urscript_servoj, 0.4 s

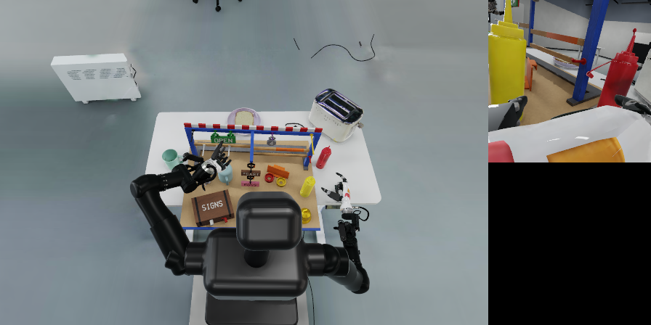R joints -6 -21 87 75 -73 -8 15, 440 -378 102, 69 73 4, 71 -68 18, 95, tips -47 91 189, -47 207 191, -51 123 149, -71 125 142, -93 128 136. L joints -103 36 24 -98 -109 26 -25, 529 145 258, 95 -22 22, 21 -8 -97, 66, tips -1 122 174, 1 208 182, 17 140 131, 32 150 122, 53 158 115. Camera -172 33 1299, 51 1 -86, 3 -100 0
servoj([-0.1104, -0.3689, 1.5123, 1.3003, -1.2754, -0.1336, 0.2661]) # right
rq_move(0) # right
set_thumb([-0.047, 0.091, 0.189]) # right
set_index([-0.047, 0.207, 0.191]) # right
set_middle([-0.051, 0.123, 0.149]) # right
set_ring([-0.071, 0.125, 0.142]) # right
set_little([-0.093, 0.128, 0.136]) # right
servoj([-1.8051, 0.6267, 0.4158, -1.7053, -1.9001, 0.4617, -0.4432]) # left
rq_move(75) # left
set_thumb([-0.001, 0.122, 0.174]) # left
set_index([0.001, 0.208, 0.182]) # left
set_middle([0.017, 0.140, 0.131]) # left
set_ring([0.032, 0.150, 0.122]) # left
set_little([0.053, 0.158, 0.115]) # left

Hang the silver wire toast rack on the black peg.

servoj([-1.8115, 0.6462, 0.4563, -1.7356, -1.7961, 0.4604, -0.4346]) # left
rq_move(184) # left
set_thumb([-0.001, 0.134, 0.171]) # left
set_index([0.005, 0.188, 0.184]) # left
